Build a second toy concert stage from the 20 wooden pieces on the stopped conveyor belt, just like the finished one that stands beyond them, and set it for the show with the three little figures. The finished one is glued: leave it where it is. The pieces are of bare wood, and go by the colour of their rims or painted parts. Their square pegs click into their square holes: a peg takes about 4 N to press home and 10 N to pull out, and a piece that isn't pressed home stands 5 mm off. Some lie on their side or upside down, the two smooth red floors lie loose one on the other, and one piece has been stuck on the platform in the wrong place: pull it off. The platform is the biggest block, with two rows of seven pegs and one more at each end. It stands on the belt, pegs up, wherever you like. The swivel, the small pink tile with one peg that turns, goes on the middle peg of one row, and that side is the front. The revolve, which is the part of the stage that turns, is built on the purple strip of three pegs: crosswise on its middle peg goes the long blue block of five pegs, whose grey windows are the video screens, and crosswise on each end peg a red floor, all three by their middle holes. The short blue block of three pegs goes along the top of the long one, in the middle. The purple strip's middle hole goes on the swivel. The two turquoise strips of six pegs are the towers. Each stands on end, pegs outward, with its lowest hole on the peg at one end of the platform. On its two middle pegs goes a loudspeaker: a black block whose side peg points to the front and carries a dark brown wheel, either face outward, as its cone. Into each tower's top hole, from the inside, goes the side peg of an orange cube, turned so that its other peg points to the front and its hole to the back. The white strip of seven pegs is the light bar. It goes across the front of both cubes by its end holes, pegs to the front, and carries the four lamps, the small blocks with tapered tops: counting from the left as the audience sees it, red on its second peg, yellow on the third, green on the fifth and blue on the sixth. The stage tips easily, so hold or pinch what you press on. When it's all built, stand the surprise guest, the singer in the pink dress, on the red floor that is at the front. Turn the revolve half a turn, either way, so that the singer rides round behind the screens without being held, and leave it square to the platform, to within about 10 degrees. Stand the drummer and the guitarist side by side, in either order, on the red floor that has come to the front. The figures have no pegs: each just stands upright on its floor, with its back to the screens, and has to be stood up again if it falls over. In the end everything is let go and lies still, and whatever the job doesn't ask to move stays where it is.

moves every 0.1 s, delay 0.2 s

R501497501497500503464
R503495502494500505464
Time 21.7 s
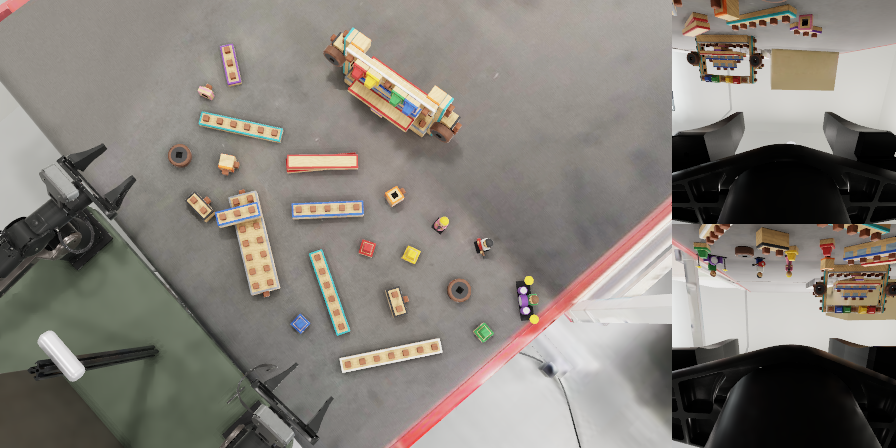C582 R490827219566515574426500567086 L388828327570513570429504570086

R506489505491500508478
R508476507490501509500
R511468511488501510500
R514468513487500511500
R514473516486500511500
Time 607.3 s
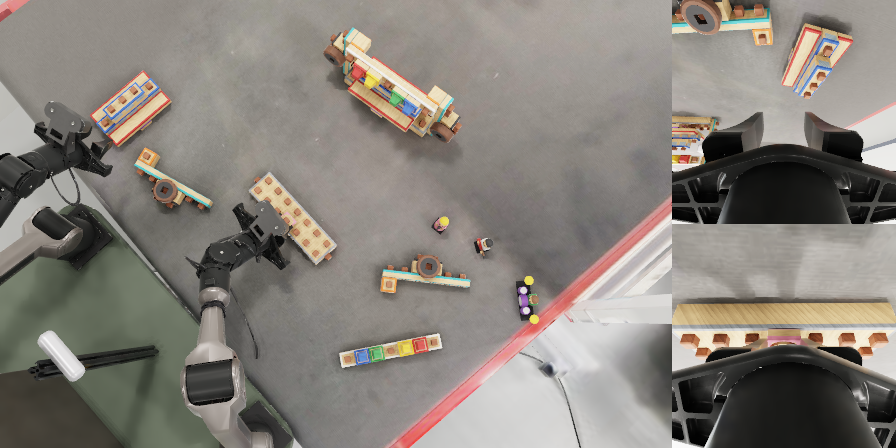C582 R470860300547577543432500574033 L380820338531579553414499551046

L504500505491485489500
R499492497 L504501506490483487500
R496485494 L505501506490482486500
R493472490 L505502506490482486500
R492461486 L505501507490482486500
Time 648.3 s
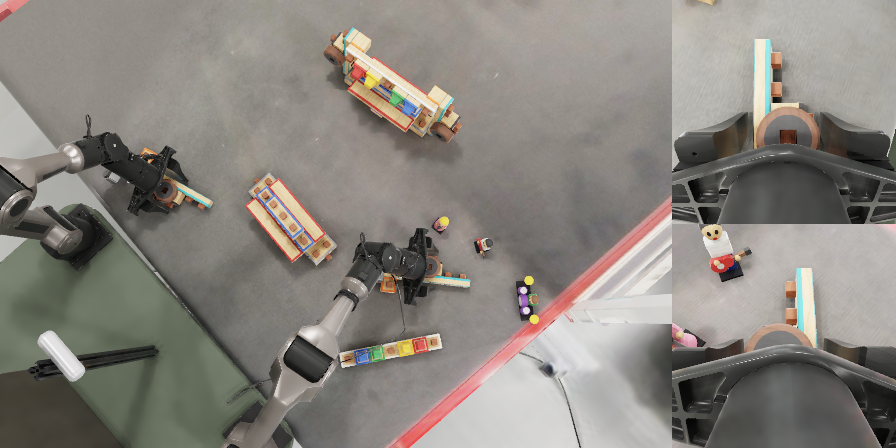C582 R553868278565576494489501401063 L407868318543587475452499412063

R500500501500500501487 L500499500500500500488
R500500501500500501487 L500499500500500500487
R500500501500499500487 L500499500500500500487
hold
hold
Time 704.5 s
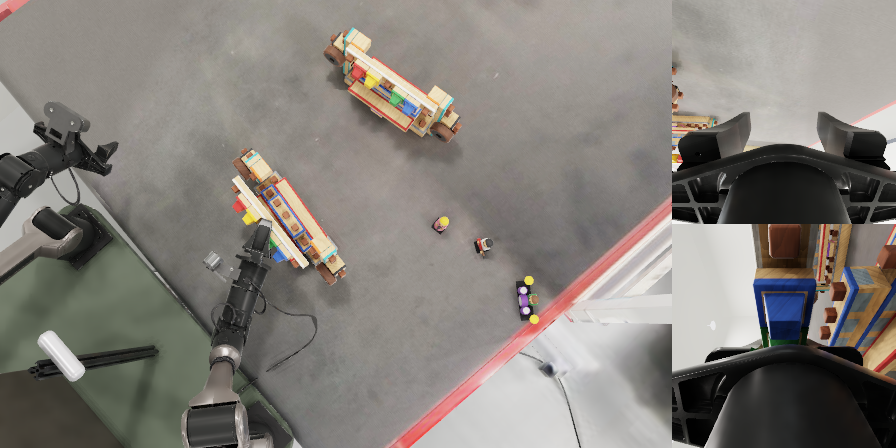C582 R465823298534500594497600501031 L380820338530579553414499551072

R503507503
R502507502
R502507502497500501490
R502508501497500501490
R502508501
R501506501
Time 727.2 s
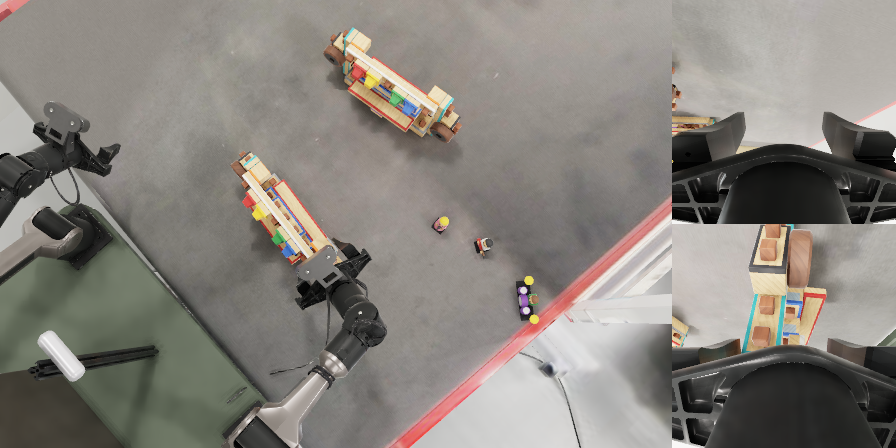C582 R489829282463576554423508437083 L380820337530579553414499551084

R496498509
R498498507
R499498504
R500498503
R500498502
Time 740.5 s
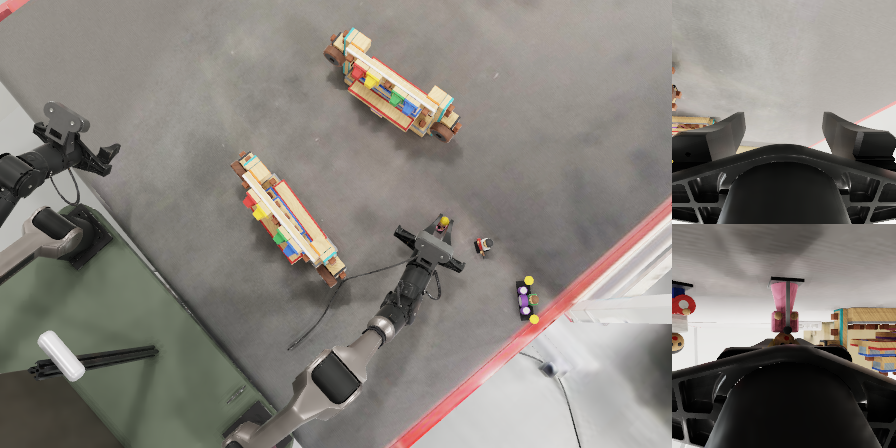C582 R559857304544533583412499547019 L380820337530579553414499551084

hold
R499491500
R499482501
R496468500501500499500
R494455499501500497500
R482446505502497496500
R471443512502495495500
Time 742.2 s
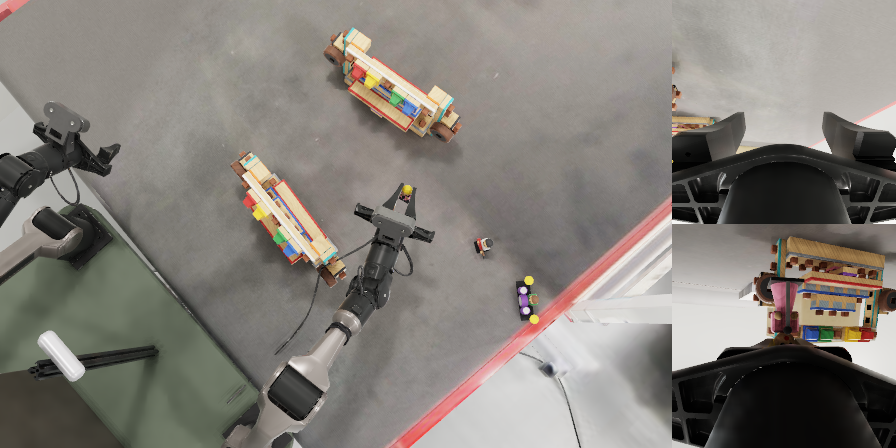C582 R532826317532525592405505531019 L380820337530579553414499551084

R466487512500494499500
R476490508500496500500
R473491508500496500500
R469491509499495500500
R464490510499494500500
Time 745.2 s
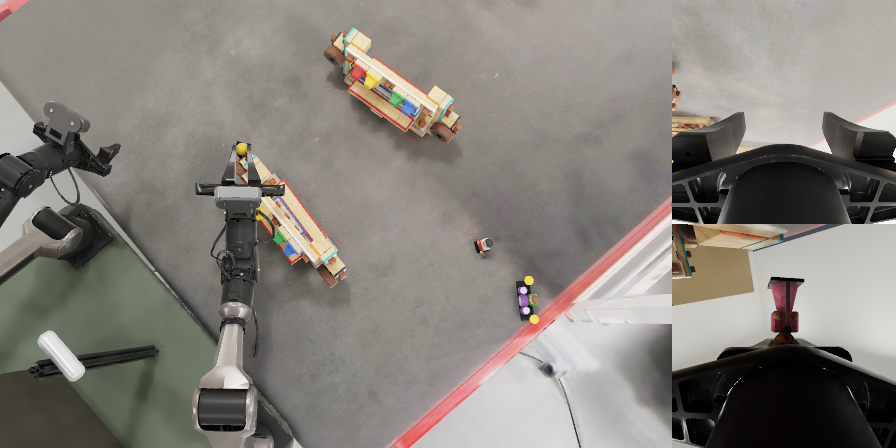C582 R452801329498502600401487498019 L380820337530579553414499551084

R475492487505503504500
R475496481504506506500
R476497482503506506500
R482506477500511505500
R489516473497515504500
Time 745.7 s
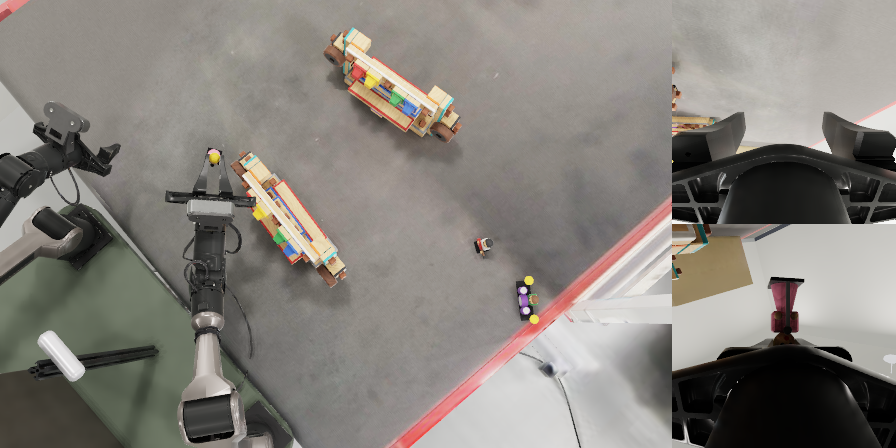C582 R439799322503497600403475503019 L380820337530579553414499551084

R495515479496512501500
R502520480494512499500
R506525480492512498500
R504523483492509496500
R506526483490509495500
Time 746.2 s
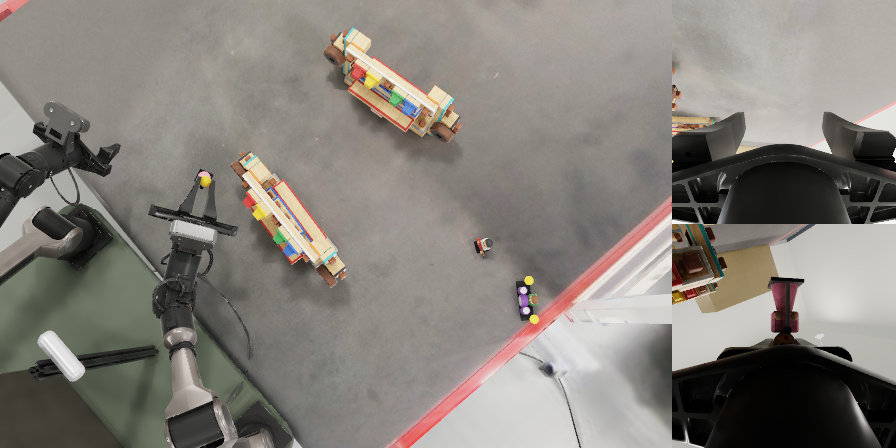C582 R439806311525504597408468525019 L380820337530579553414499551084

R508529482489509494500
R506526485490507494500
R507528485488507494500
R508529484487507493500
R506527486488505493500
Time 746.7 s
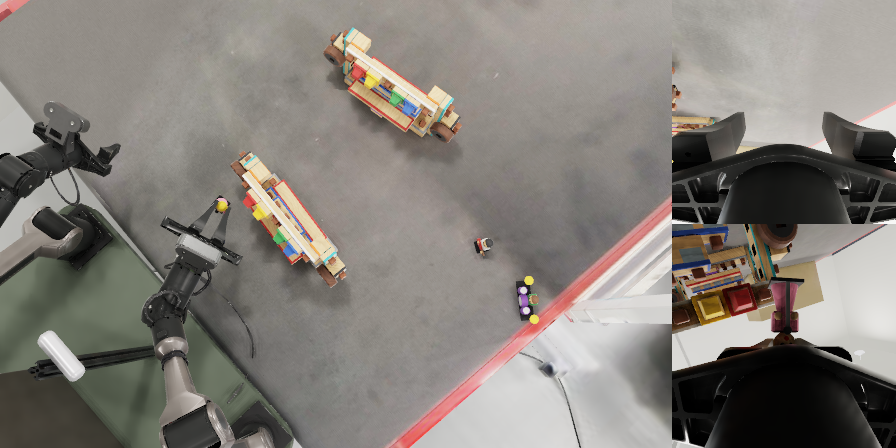C582 R446816301543517589415473546019 L380820337530579553414499551084

R508529485487504492500
R508530485486504492500
R507529487487503492500
R506526491488502493500
R505523495489500493500
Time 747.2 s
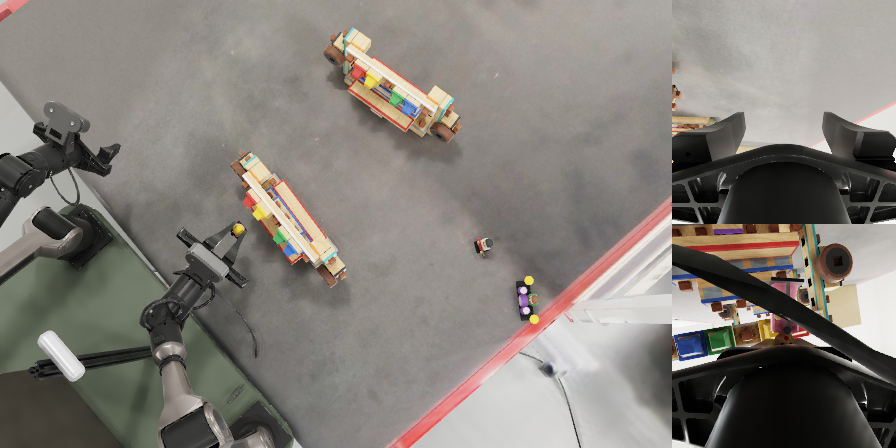C582 R453826291557530576424484563019 L380820337530579553414499551084

R504521498490499493500
R503520500491497493500
R500516504494496493500
R501513509495495493500
R502512513497495492500
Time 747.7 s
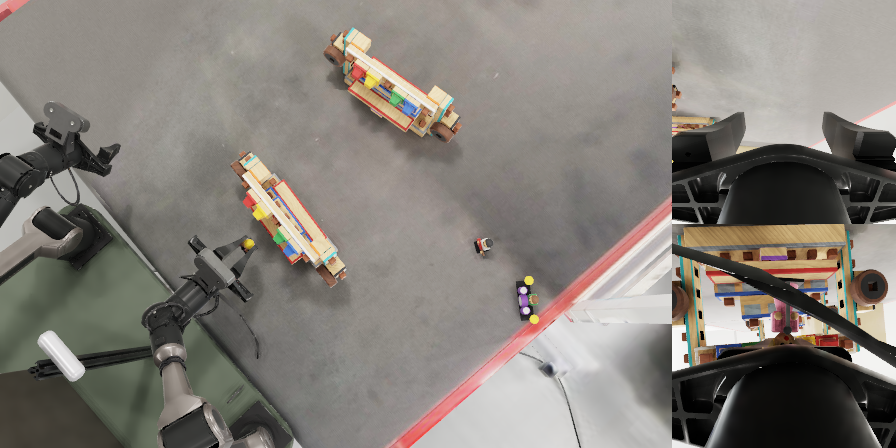C582 R457831285563536569429491570019 L380820337530579553414499551084

R503512515497495492500
R503512516497495492500
R502510517498495493500
R502508518499494493500
R499506517499494494500
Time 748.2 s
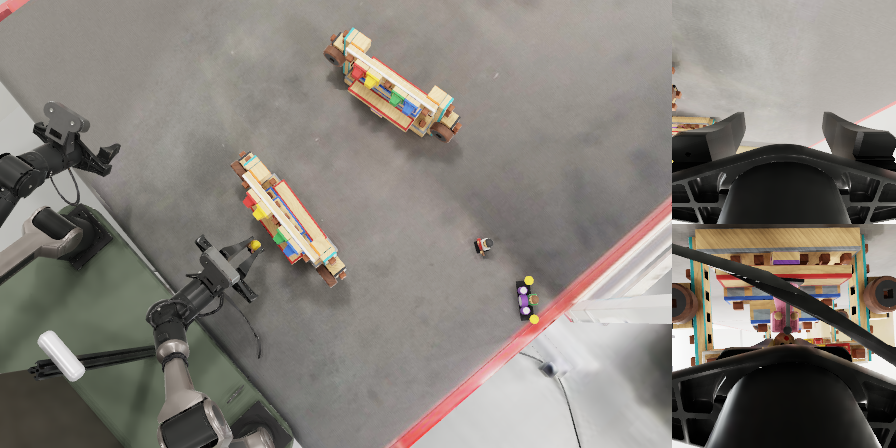C582 R460833286566536566431495572019 L380820337530579553414499551084

R496506515499493494500
R494506514499493494500
R494506514498493495500
R494506514498493495500
R494506514498493495500
R494504512499493495500
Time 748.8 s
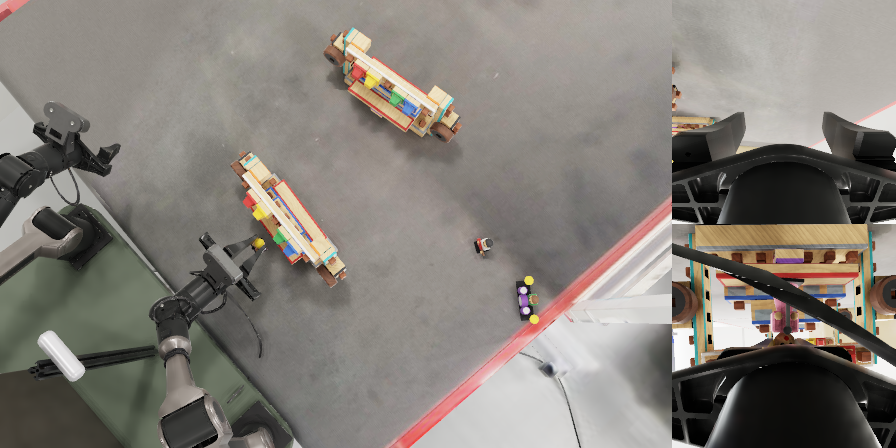C582 R461833287567535566431495573019 L380820337530579553414499551084

R495502509500494497500
R497500506500496498500
R499500502
hold
hold
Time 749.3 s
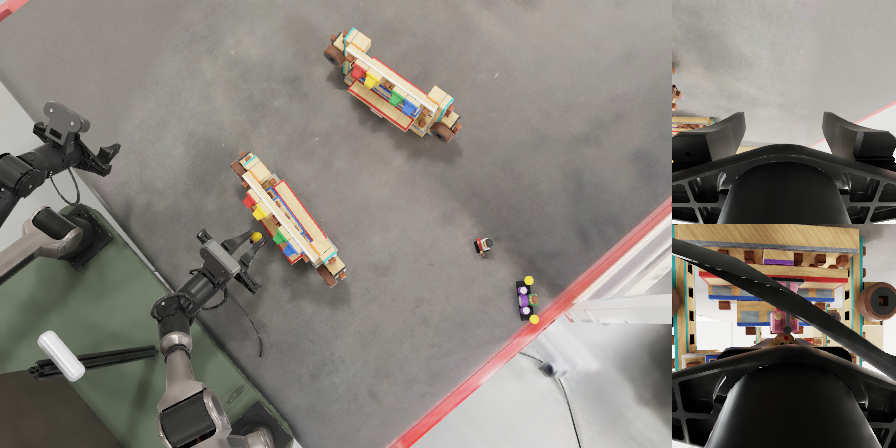C582 R460834290564533570427499568019 L380820337530579553414499551084

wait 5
R503501502500501500500
R505502504499503500500
R509503508
R512501512500501500500
R513501512
R511500512
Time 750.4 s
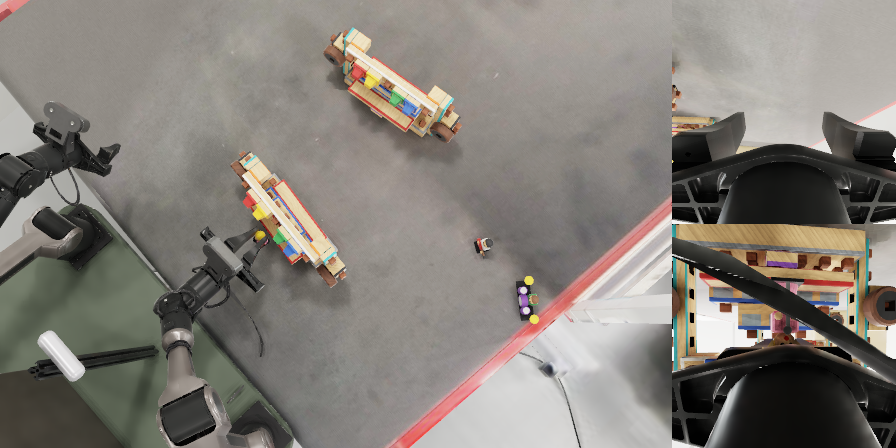C582 R463836292566534567428500570019 L380820337530579553414499551084

R507498510
R505497509
R505497508
R504497507
R503498505
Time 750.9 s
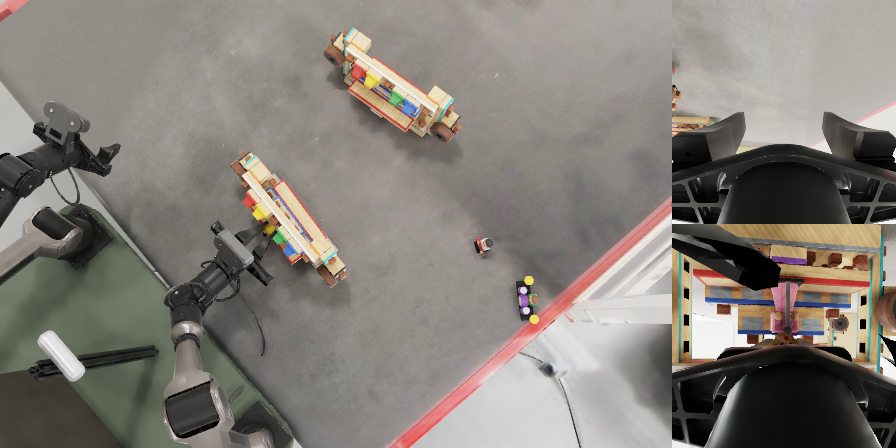C582 R467837295566534568428501569019 L380820337530579553414499551084

R502498505
R500500504
R498502503
R497502502
R497503501
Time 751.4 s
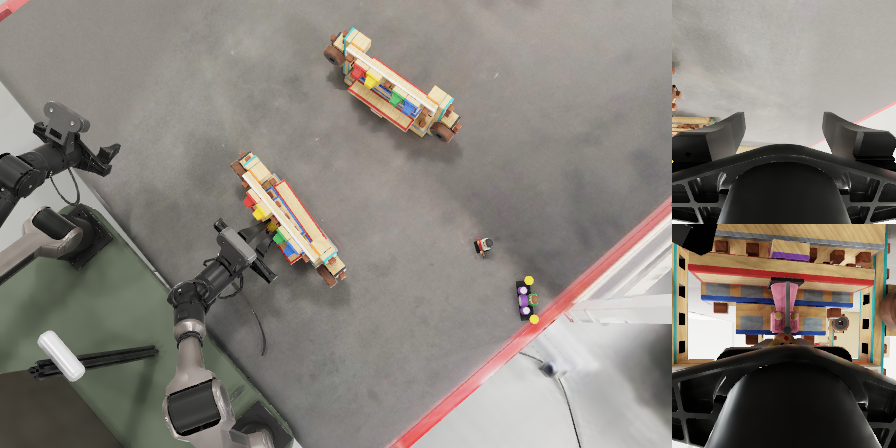C582 R467837296565533568428501569019 L380820337530579553414499551084

R497503501
R497503501
R497503501
R497503501
R497503501
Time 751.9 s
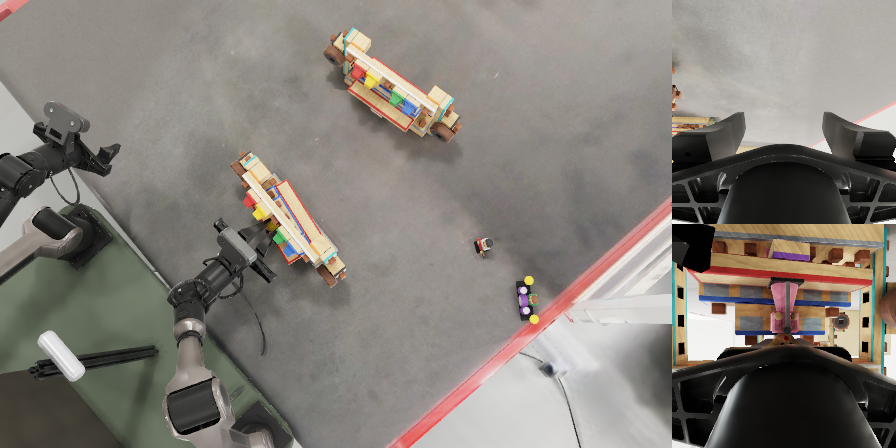C582 R467837296565533568428500569019 L380820337530579553414499551084

R497503501
R498502500
R498502500
R499502500
R499502500
R499502500
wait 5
R500500499500500500515
R501498499501500499515
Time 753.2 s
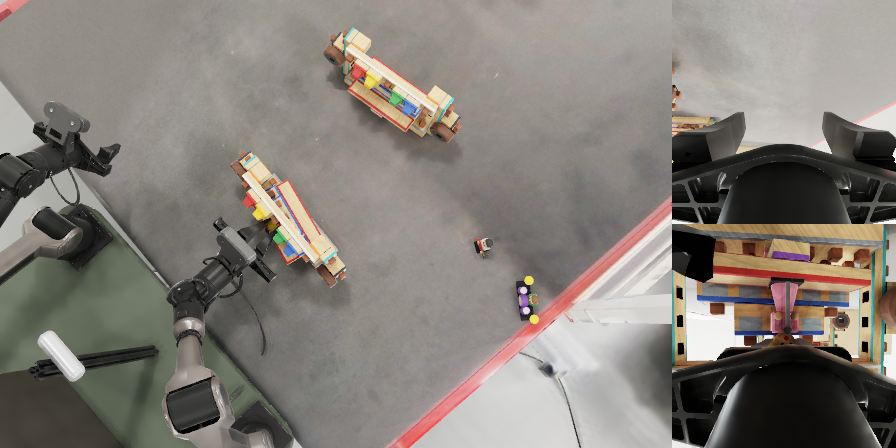C582 R467837296566533568428500570019 L380820337530579553414499551084

R502496499501501499509
R504491499502501498500
R501488494502502498500
R497485490502502498500
R490481482502501498500
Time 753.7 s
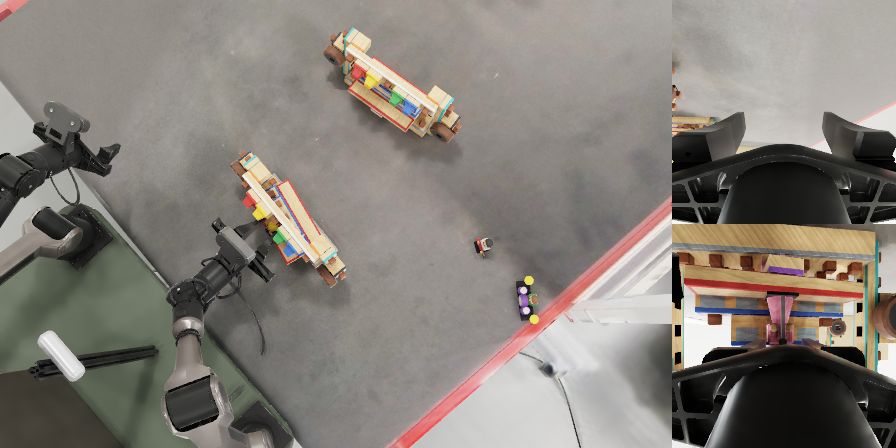C582 R466840296564535568427500569033 L380820337530579553414499551084

R487476477503501498500
R497475467502500499500
R509477461501498500500
R515481468
R521487472501498499500
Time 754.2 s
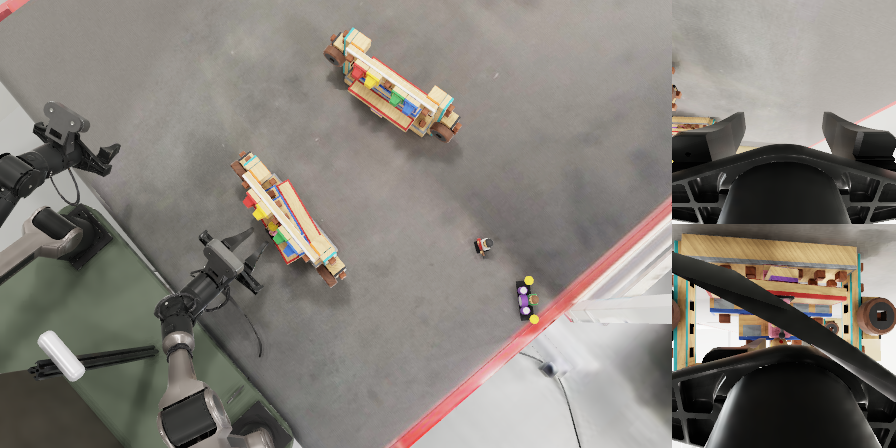C582 R461837286562538569426499567033 L380820337530579553414499551084

R527492473501498499500
R532494473501498499500
R532498473500496500500
R531502473500495500500
R529505474499494500500
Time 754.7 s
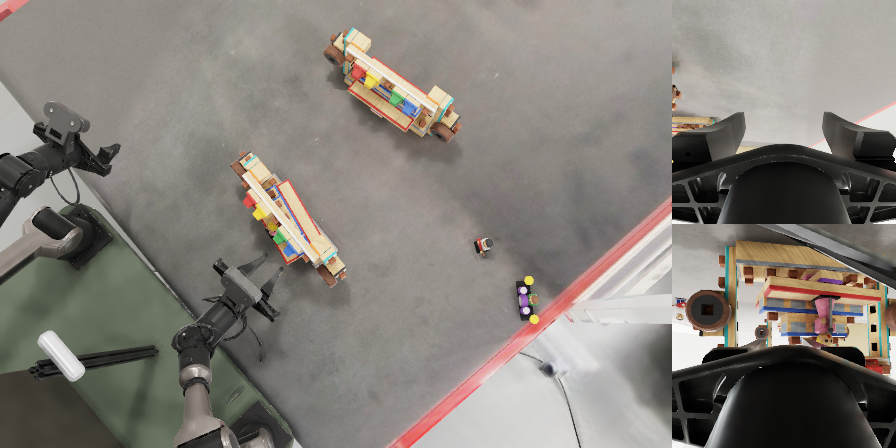C582 R470837274558542570423499564033 L380820337530579553414499551084

R524513484498494501500
R519517494497494501500
R515518499497495501500
R513514501498496500500
R512512504
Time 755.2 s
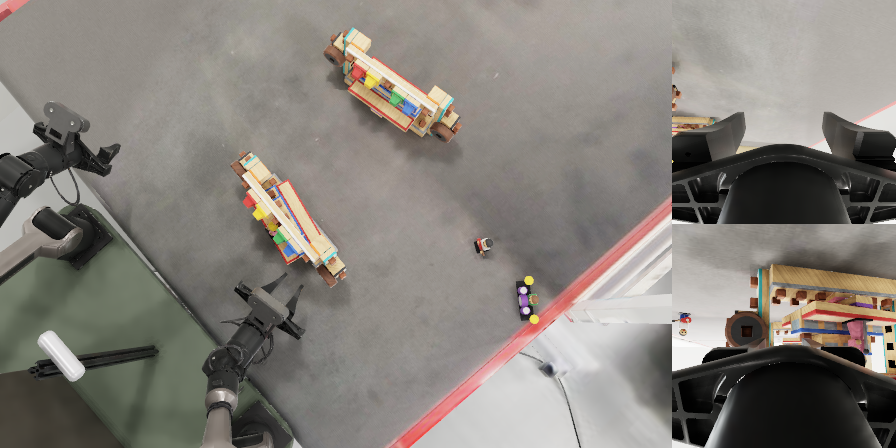C582 R478844268548548573417498556033 L380820337530579553414499551084

R511509506499500499500
R510506507
R510503507500501498500
R510500508
R510498509502502498500
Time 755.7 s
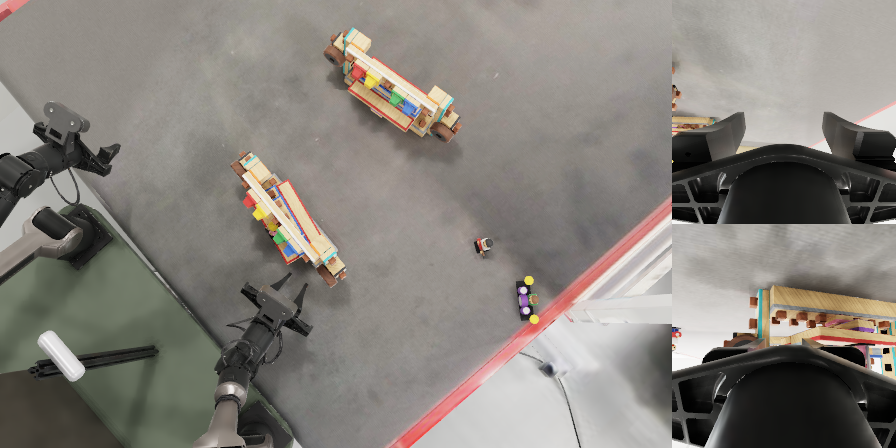C582 R480850269544553572415499552033 L380820337530579553414499551084

R510498509503502499500
R510497508503502499500
R510495507503502499500
R509493505503503498500
R509492504504503498500
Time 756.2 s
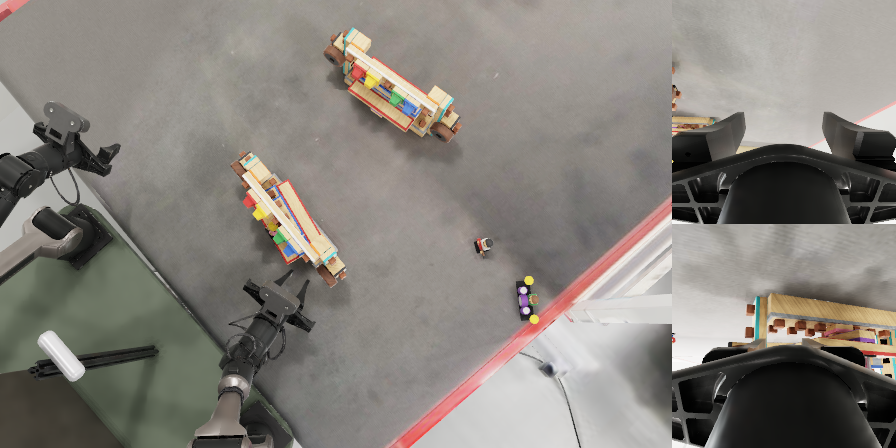C582 R480853271542555572414499551033 L380820337530579553414499551084

R509491504504503497500
R509491503504504497500
R510491503504504497500
R509491503504503498500
R506493502503502498500
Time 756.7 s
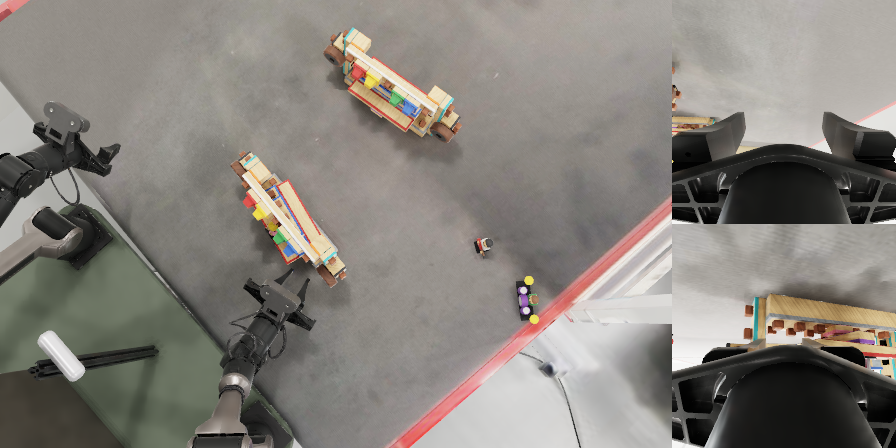C582 R481853271543554572414499551033 L380820337530579553414499551084

R504496501
R501498501
hold
hold
hold
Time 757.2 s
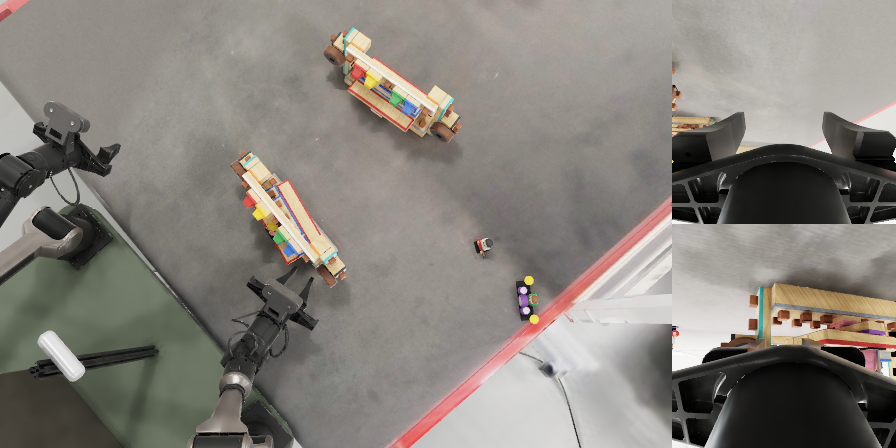C582 R482851272545552573415500553033 L380820337530579553414499551084

R500502509500500501466
R501504518499499501466
R502507521499499501481
R501511519
R493510509
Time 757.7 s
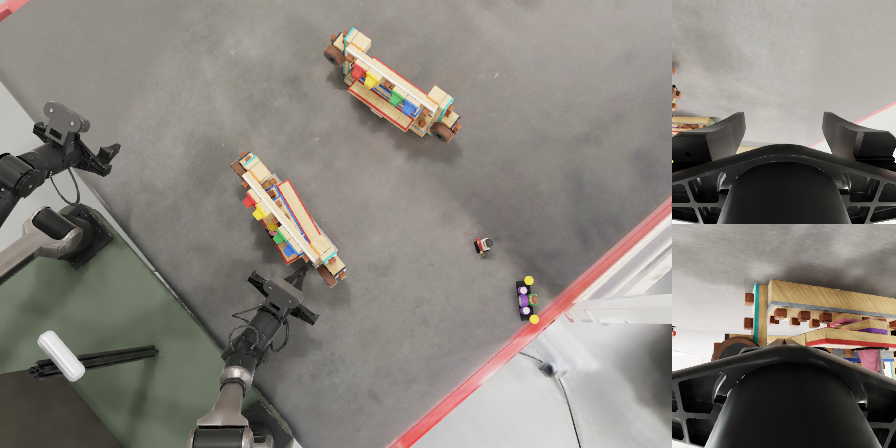C582 R483852276545551573415500553000 L380820337530579553414499551084

R487505501
R477500497
R472499494
R468500495
R464500498
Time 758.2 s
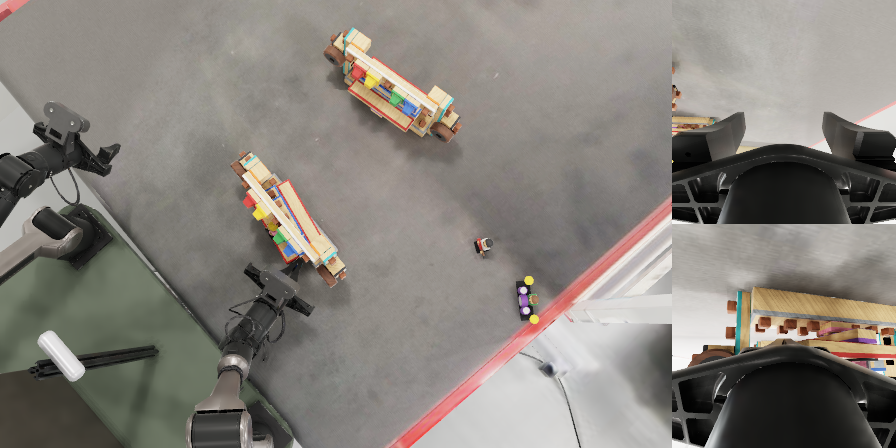C582 R478855278545553572415499553000 L380820337530579553414499551084

R463499503
R465499508499500500500
R470499511
R474499513
R478499513
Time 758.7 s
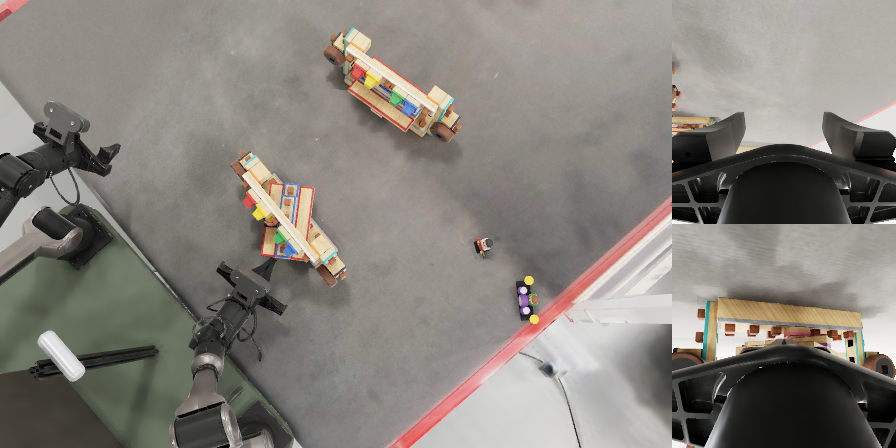C582 R463854280545553572415498553000 L380820337530579553414499551084

R481500513
R484500512
R485499511
R487499509
R489499509
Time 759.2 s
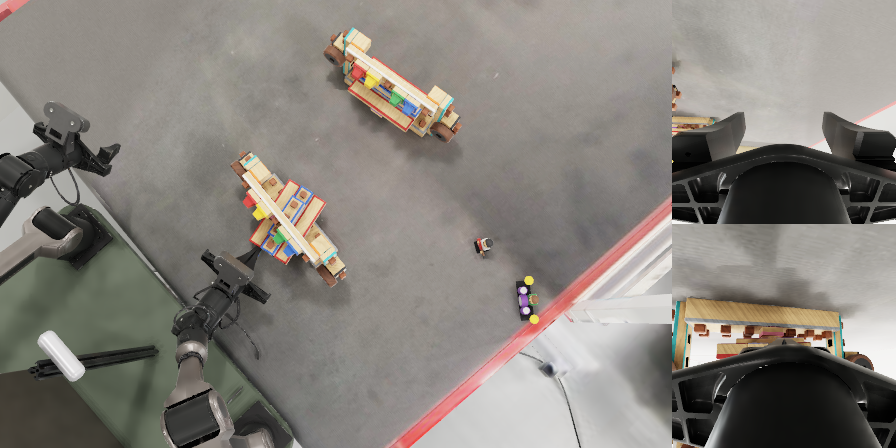C582 R457855286546553572416498554000 L380820337530579553414499551084

R491498508
R492498508
R493498507
R493498506
R495498503
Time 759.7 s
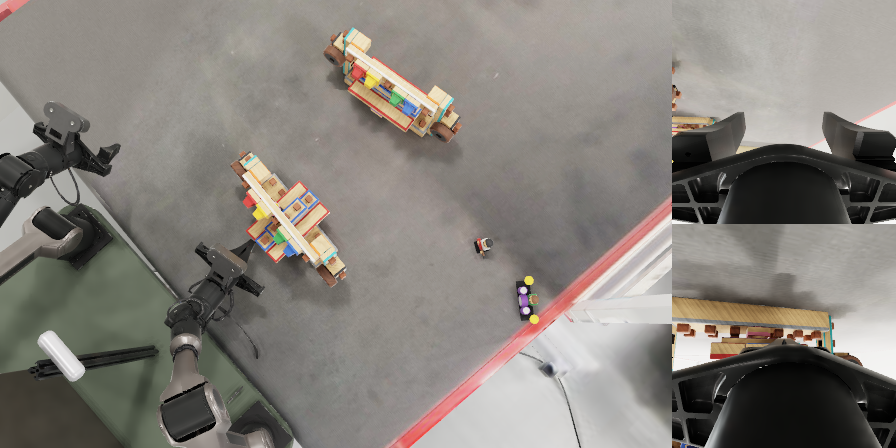C582 R454855289546553572416499554000 L380820337530579553414499551084

R496498501
R495498498
R494497495
R493497496500497500500
R493498494500497500500
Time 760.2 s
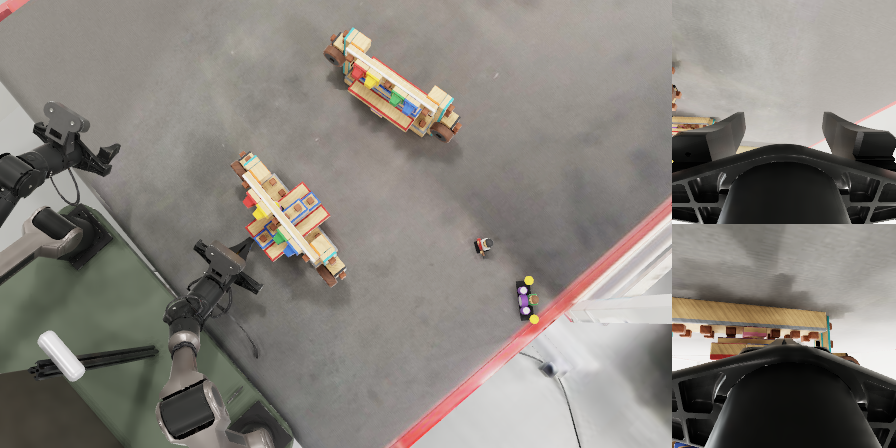C582 R453855290546553571416499555000 L380820337530579553414499551084

R492498492499497500500
R493497493
R495496495
R496495497
R496495498501497500500
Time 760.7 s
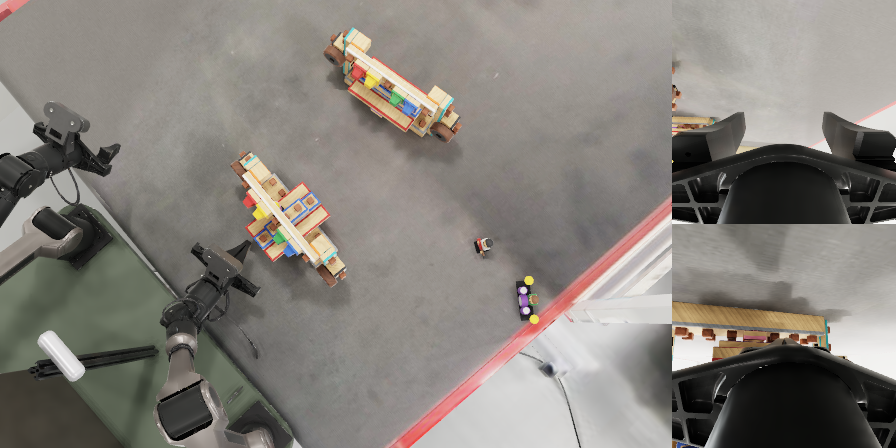C582 R452856288546553571416500555000 L380820337530579553414499551084

R496495498501497500500
R496495498501497500500
R496495499
R497497500
R498499500
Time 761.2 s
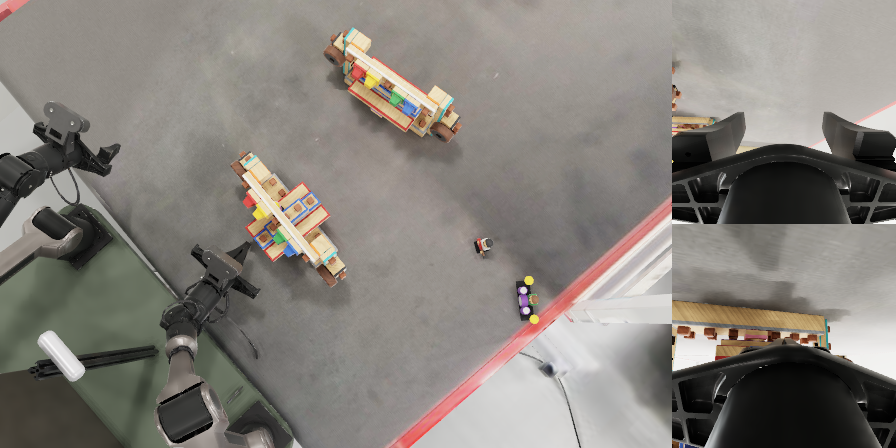C582 R452855287546553572416500554000 L380820337530579553414499551084

hold
hold
hold
hold
R496493503502497501500
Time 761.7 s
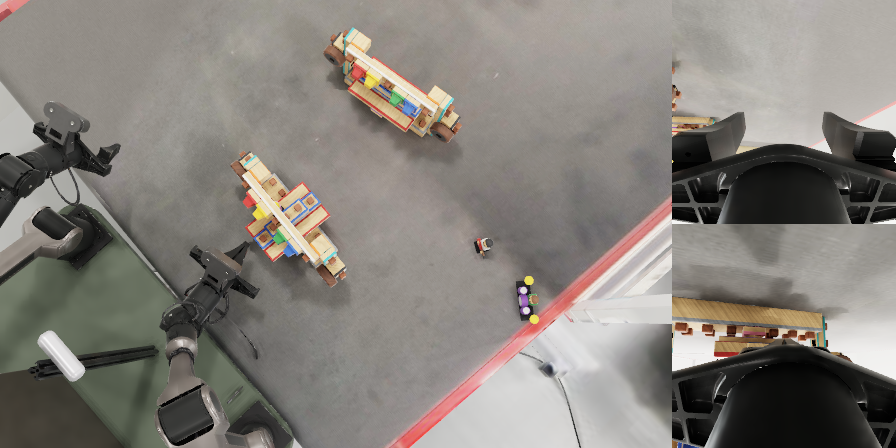C582 R451854287545552572415500553000 L380820337530579553414499551084

R493485507505494502500
R488475511508490503500
R486468514510487503500
R488463514512484503500
R489461513512483503500
R496464509510482501500
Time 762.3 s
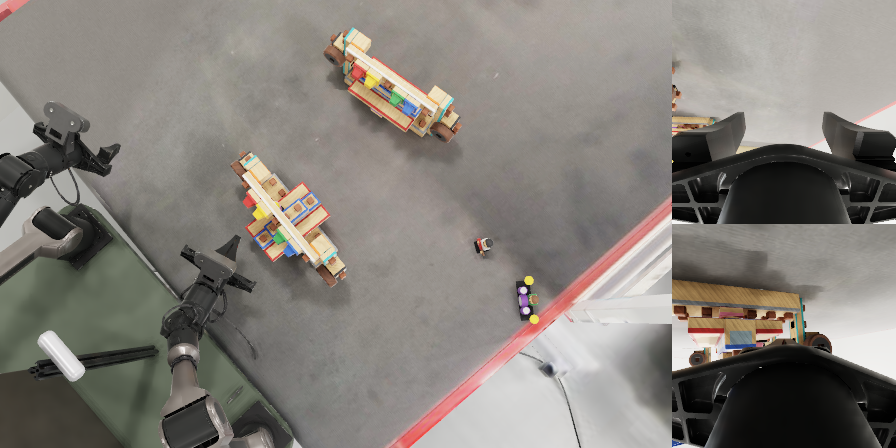C582 R446845292531545584408491539000 L380820337530579553414499551084

R502466506508481500500
R513479498504482497500
R521490492500484495500
R530501487498493495500
R536507486497501497500
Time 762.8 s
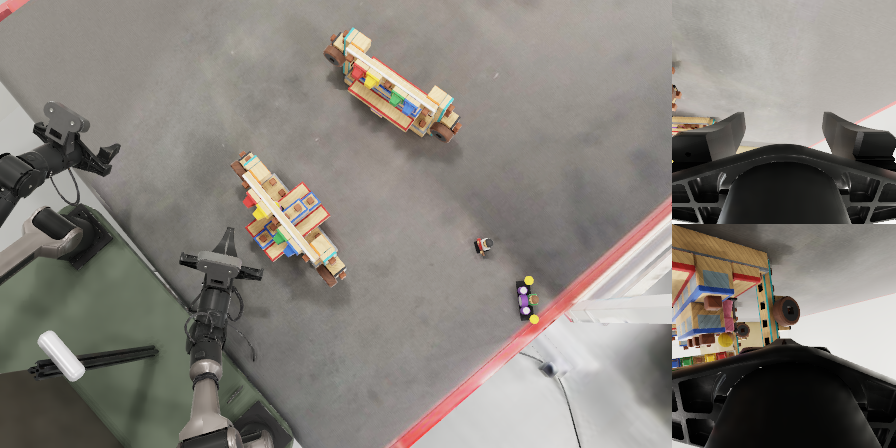C582 R447834292506539592401489511000 L380820337530579553414499551084

R539508486498506498500
R541511485498510500500
R540513484498512500500
R539514484498512500500
R535517483497512499500
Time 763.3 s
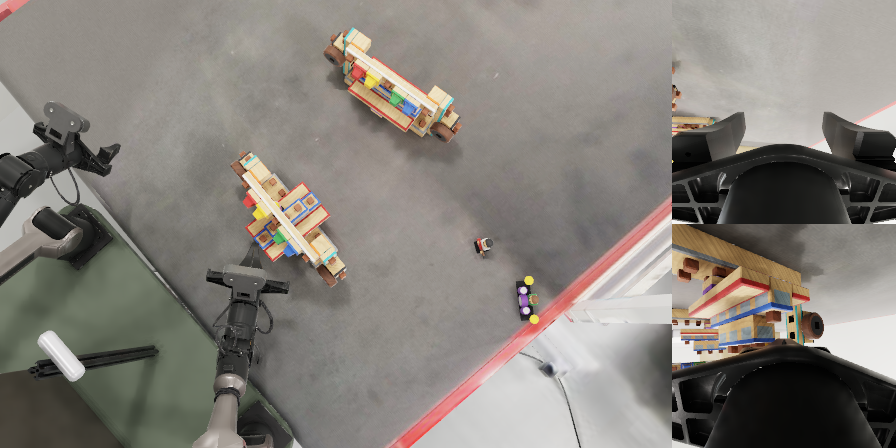C582 R460840284510546588401494514000 L380820337530579553414499551084

R532521482497511499500
R527520484497510499500
R523522490497509499500
R519525497497507499500
R517520507498506499500
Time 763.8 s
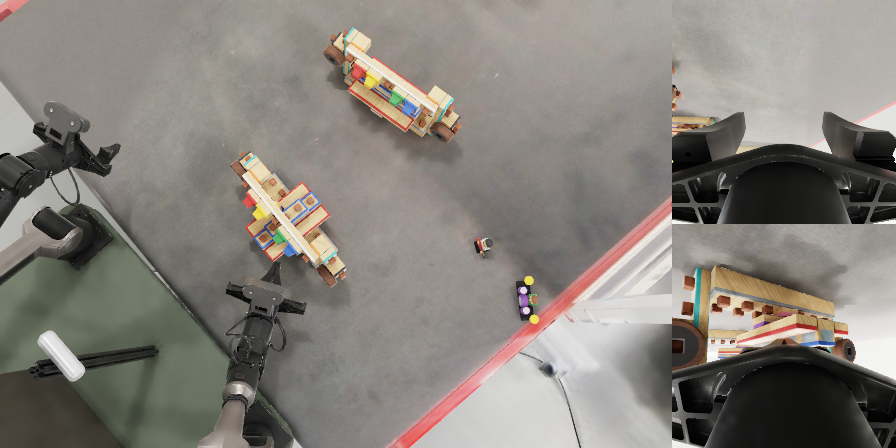C582 R469849276519552584403497523000 L380820337530579553414499551084

R515513516500505499500
R506505516502504500500
R498499514503504500500
R488497511503504500500
R482498511502505500500
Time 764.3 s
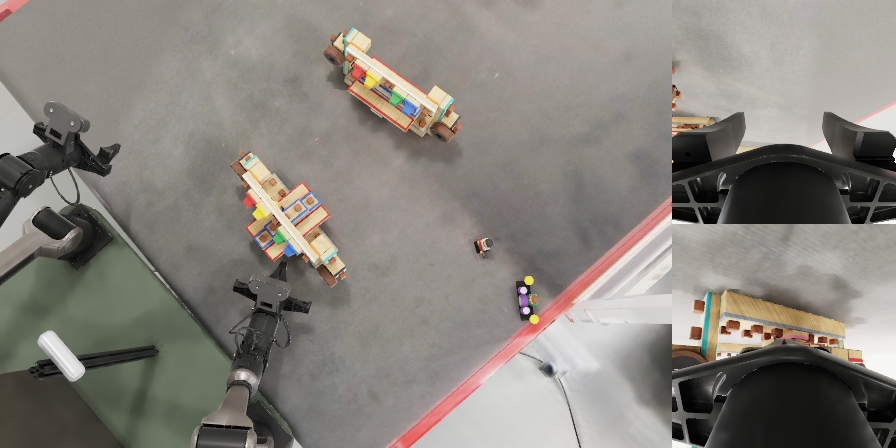C582 R471855278520555581403500525000 L380820337530579553414499551084

R479498516502505500500
R477498520502505500500
R479498525502505500500
R482498528502505499500
R487498529502504499500
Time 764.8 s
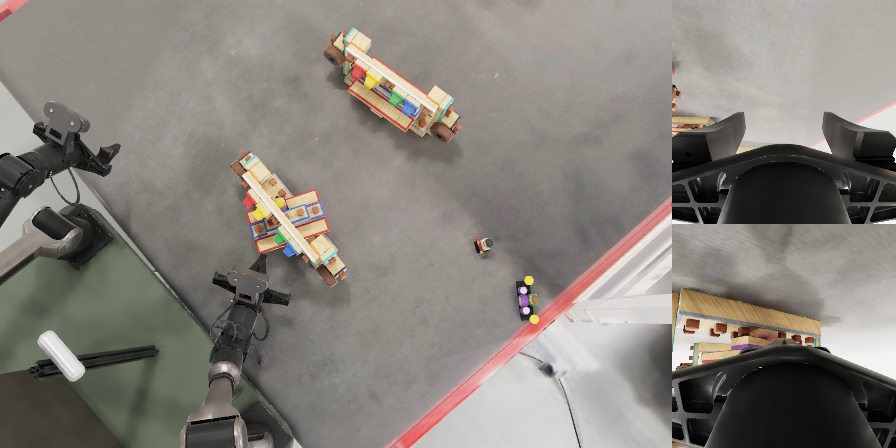C582 R458855283520555581403499525000 L380820337530579553414499551084

R491499529502504499500
R495499527501504500500
R496499525501503500500
R499500522500503500500
R501500519500503500500
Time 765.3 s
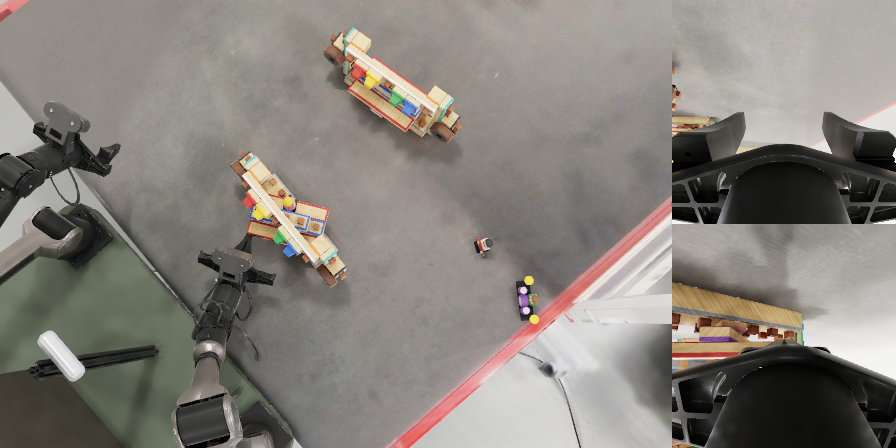C582 R452854294522553582403499526000 L380820337530579553414499551084

R503500517500503500500
R504500515500503500500
R505500514501503500500
R506500513501503500500
R507499511501503501500
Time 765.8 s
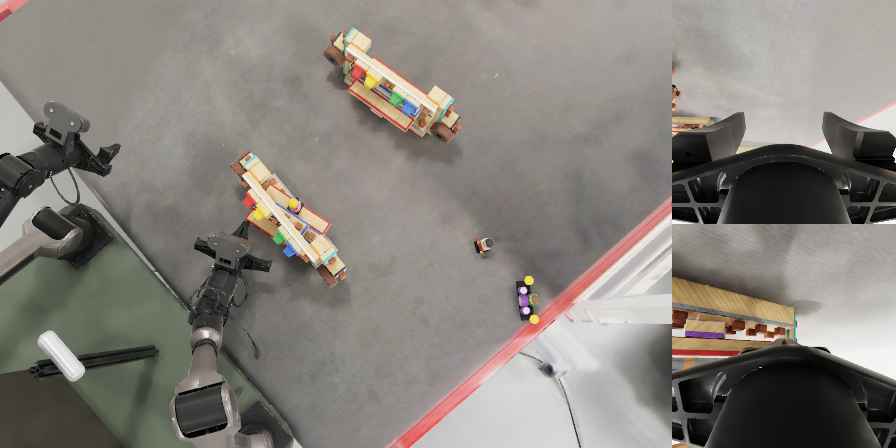C582 R451854300522553582403500526000 L380820337530579553414499551084

R507498510501503501500
R507498508501503500500
R507498506501503500500
R505497502501503500500
R504497499501503500500
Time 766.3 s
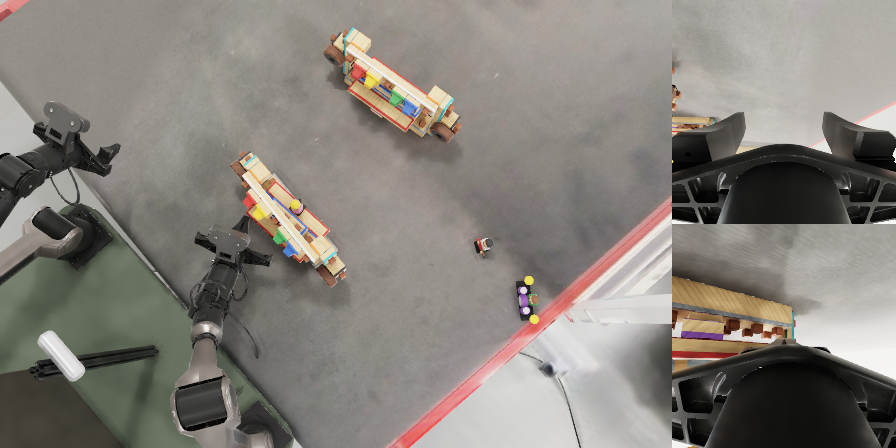C582 R451855302522553582403500526000 L380820337530579553414499551084

R504497499501503500500
R503497496
R502496494501503500500
R503495496502503500500
R504492499503503500500
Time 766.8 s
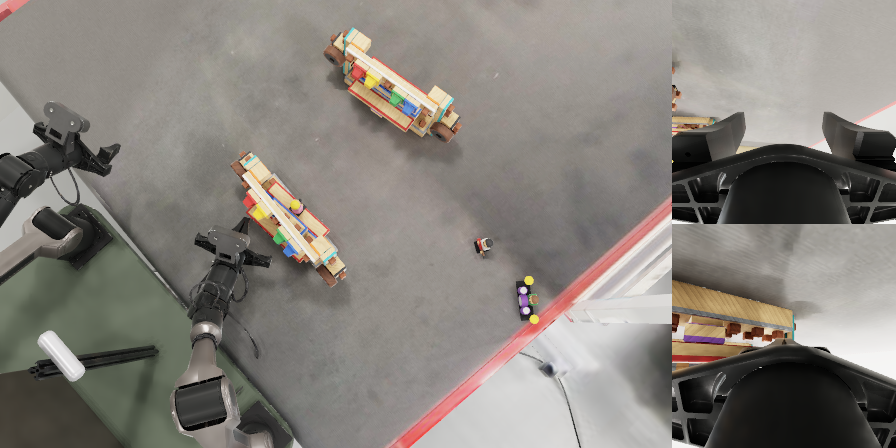C582 R450856300522555581403500526000 L380820337530579553414499551084

R505492501503503500500
R505492502503503501500
R505492502503503501500
R505492502503503501500
R504493502502503500500
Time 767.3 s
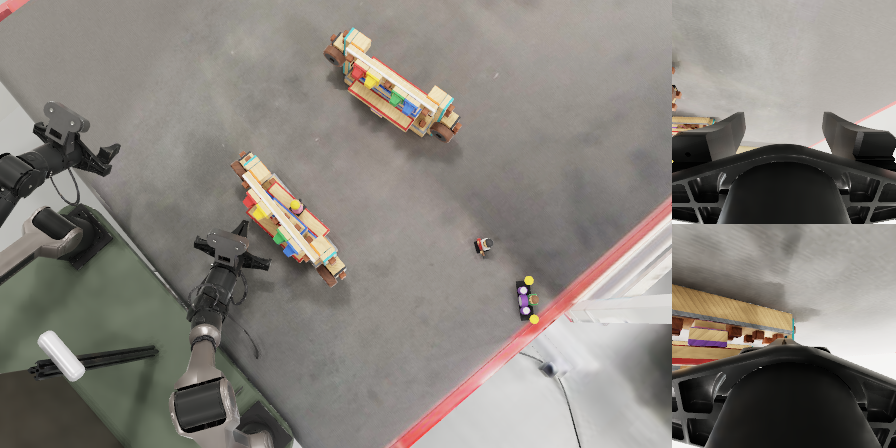C582 R450856300522555581403500526000 L380820337530579553414499551084

R504495502
R502497502
R500497502
R500498502
hold
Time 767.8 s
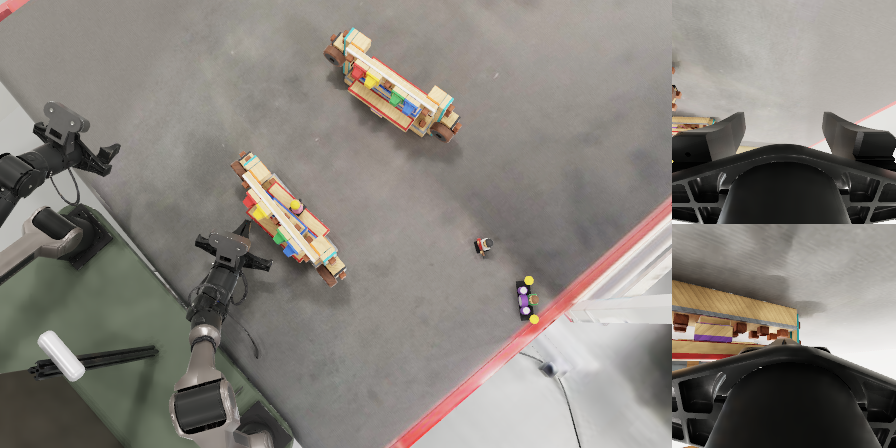C582 R451855300524554581404499529000 L380820337530579553414499551084

hold
hold
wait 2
R498492493
R496483487499500501500
R493475483499503501500
